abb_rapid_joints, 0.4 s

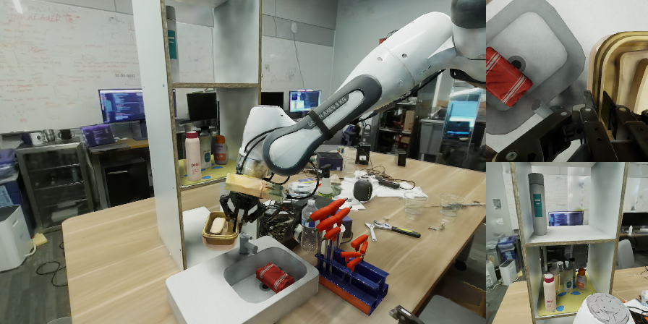R joints -55 41 61 -122 -45 145 71, 593 91 221, 12 18 -98, 59 78 22, 8. Camera 73 432 596, 79 -55 -28, -57 -82 0
MoveAbsJ [-55.2,41.3,61.3,-122.3,-44.9,145.1,70.7], vmax, fine, tool0;
g_MoveTo 7.5;

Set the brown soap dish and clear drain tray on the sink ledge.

MoveAbsJ [-47.2,52.1,59.3,-117.1,-50.0,140.1,45.6], vmax, fine, tool0;
g_MoveTo 0.1;
